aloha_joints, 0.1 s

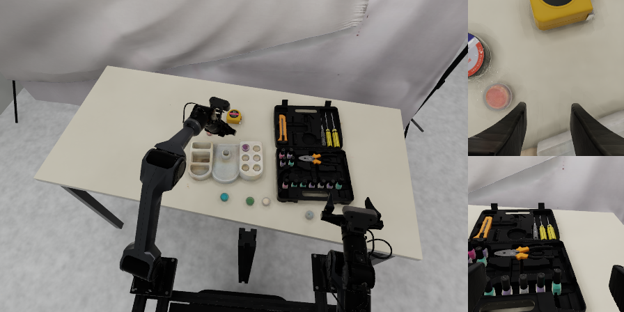R joints -6 -2 0 -2 23 1, 175 -314 188, 96 -19 -23, -19 -98 2, 100. L joints -15 135 -108 -2 44 6, 523 86 66, 36 -16 -92, -41 -91 0, 34. Camera -132 15 962, 51 1 -86, 0 -100 -2
[-0.259, 2.356, -1.888, -0.042, 0.762, 0.108, 0.34, -0.108, -0.037, -0.007, -0.031, 0.395, 0.015, 1.00]

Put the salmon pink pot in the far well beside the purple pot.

[-0.222, 2.344, -1.837, -0.031, 0.660, 0.060, 0.33, -0.108, -0.037, -0.007, -0.031, 0.395, 0.015, 1.00]
